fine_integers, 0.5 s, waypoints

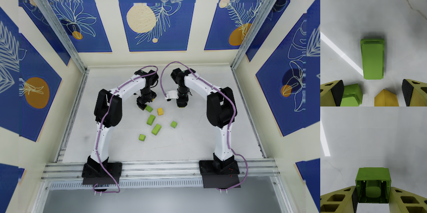R 372 -135 68, 1 -1 -100, 100 -2 1, 31. L 375 74 56, -2 0 -100, 77 -63 -2, 63. Camera -113 -5 851, 51 0 -86, -2 -100 -1
37185,-13489,6773,22303,21893,-63,3110,37522,7422,5616,-28286,-13409,216,6324

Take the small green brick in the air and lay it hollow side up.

36198,-13828,4599,22367,21963,-350,2110,37801,7719,4752,-28247,-13500,228,6350
